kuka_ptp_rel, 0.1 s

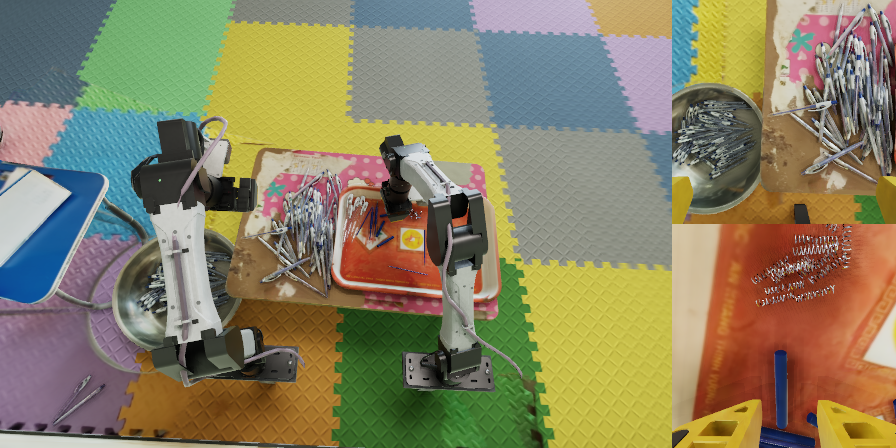R joints 16 129 102 -64 0 92, 413 -106 34, 0 1 -100, -97 -26 0, 27. L joints 13 76 98 -84 7 12, 273 274 317, 48 -1 -88, -1 -100 1, 94. Camera -132 35 984, 46 1 -89, 4 -100 1

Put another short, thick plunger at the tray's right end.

R: PTP_REL {A1 0.01, A2 0.87, A3 0.13, A4 0.60, A5 0.00, A6 -0.04}
R: GRIP(26.9)
